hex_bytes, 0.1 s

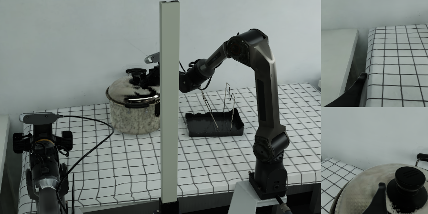R -59 590 1301, -67 23 71, 72 -1 69, 67. L -330 626 969, -28 30 91, 96 11 26, 100. Camera 793, 0 48 88, 100 0 0

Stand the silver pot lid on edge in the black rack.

7F17FC83F800800800584800800800800800800000
